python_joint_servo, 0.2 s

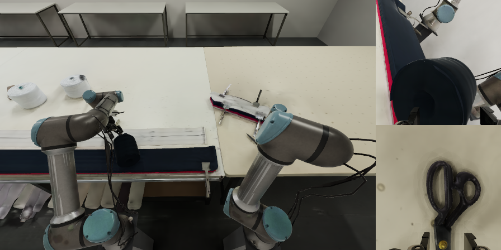R joints 60 -74 116 -131 -90 -60, 506 -492 36, 0 0 -100, -50 87 0, 46. L joints 100 -40 60 -40 -116 -62, 493 451 113, -76 -57 -31, -56 34 76, 77. Camera -123 8 940, 66 -1 -75, -1 -100 0
right.servo_j([1.043, -1.296, 2.021, -2.295, -1.571, -1.051])
right.gripper.move(0.046)
left.servo_j([1.739, -0.691, 1.044, -0.701, -2.020, -1.077])
left.gripper.move(0.077)

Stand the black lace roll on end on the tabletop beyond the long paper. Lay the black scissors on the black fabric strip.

right.servo_j([1.037, -1.253, 2.026, -2.343, -1.571, -1.066])
left.servo_j([1.738, -0.771, 1.194, -0.779, -2.061, -1.094])
left.gripper.move(0.078)
